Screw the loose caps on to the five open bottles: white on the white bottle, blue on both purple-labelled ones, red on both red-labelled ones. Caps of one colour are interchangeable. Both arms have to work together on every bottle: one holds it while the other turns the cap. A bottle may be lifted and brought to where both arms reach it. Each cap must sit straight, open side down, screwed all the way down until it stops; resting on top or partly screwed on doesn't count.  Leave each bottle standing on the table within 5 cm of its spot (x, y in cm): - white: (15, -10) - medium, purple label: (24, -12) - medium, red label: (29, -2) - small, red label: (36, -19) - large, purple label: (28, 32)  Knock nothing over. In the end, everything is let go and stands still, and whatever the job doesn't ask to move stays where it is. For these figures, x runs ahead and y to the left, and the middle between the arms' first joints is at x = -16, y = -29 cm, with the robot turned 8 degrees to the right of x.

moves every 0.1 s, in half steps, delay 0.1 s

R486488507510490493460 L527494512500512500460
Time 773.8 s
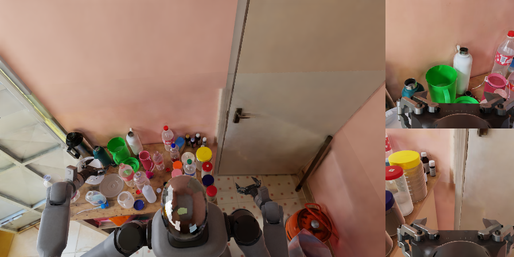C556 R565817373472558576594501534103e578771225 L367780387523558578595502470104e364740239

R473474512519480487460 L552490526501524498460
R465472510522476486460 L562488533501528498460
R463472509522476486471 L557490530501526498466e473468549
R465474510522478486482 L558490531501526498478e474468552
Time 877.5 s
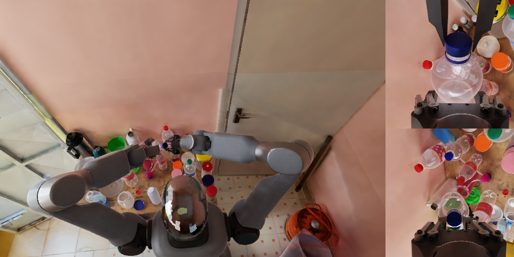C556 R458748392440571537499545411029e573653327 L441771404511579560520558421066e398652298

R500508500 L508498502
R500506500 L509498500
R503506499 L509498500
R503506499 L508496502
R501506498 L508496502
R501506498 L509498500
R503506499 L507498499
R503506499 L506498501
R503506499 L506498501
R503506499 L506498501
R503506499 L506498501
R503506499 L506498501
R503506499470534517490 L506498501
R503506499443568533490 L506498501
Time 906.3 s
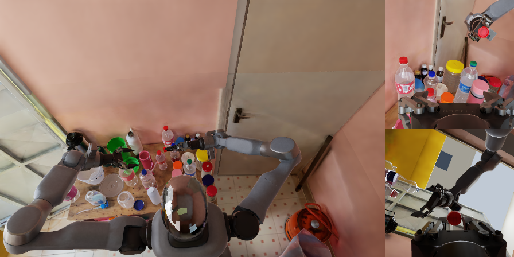C556 R458745383404489474521410461029e596710359 L419767383581550531543485411101e359691278

R501486498534502487490 L442540498503490503500
R501486498534502487490 L441540495503492503500
R502486496534502487490 L441540495503492503500
R501484498534502487490 L440540492503492503500
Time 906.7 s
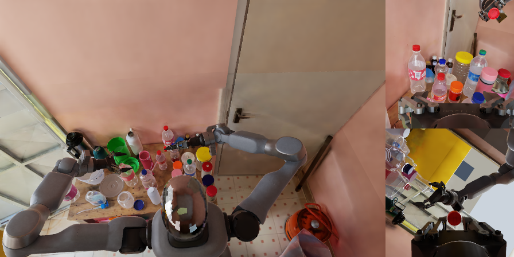C556 R459744384403503475512420442029e599704355 L408774383578551536548488413101e358693276

R501486498533502486490 L440538492503494503500
R502484496534502487490 L441540490502494501500
R502484496534502487490 L441540489502494501500
R500484496534502487490 L440540488503494503500
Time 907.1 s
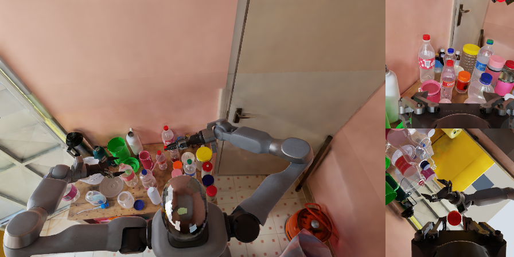C556 R459743384404519480503436423029e601698350 L396782381576551540552491415101e357696275

R500486496534502487490 L439538490504494502500
R501486494534502487490 L440540488502494501500
R502486496533502486490 L440542488502494501500
R500486496519500493490 L464526492
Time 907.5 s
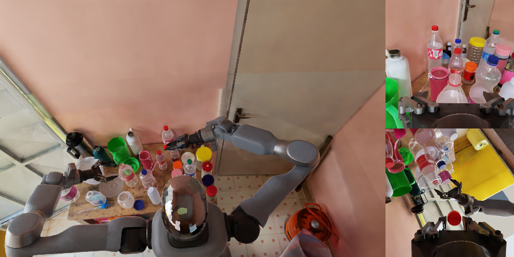C556 R460741384406534489496457410029e602692345 L385789378574551544555493417101e356700275

R501490494517500492490 L473530492501498503500
R502496496522502490490 L474534490504500502500
R500490496521500492490e507492485 L472538489504498502500
R500492496511500496490 L484524493
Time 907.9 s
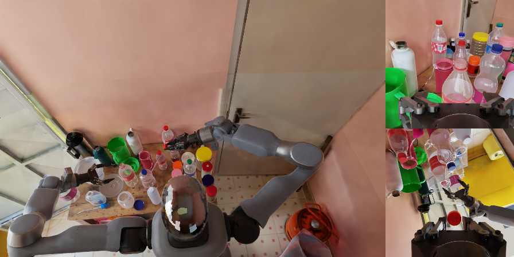C556 R460740384409541495492471405029e603689342 L379795377573551546556496417101e355703275

R500492496508500497490 L497518497
R500494496511500496490 L506524496502500501500
R499494497511500496490 L509526495
R501496498509500495490 L509520495503500499500
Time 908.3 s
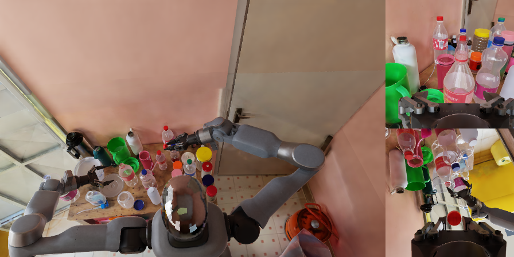C556 R460739384410544498491478403029e604688340 L378799376572551548556498417101e354705276

R501496498508500497490 L506516496
R500494496508500497490 L507518494
R500494496507500499490 L506516496502502501500
R499494497507500499490 L506516496
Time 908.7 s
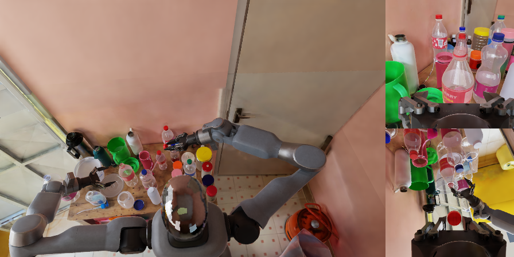C556 R460739384411546501490484402029e604687339 L379802376572550548556499417101e354707276

L504512495
R499496497 L502508496
R499496497 L501506498e499508493
R499496497 L503504499
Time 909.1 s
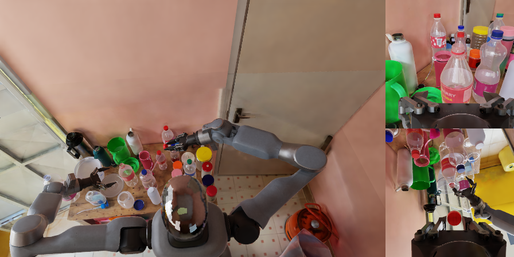C556 R460738384411546502490486402029e604686339 L379803375572550548556500417101e353708276

hold
hold
hold
hold
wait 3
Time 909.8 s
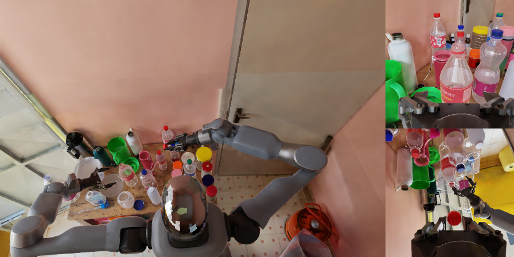C556 R460738384411546502490486401029e604686339 L379804375572550548556500417101e353709275

L524516511
L545528523
L546522519503502499500
L536518517
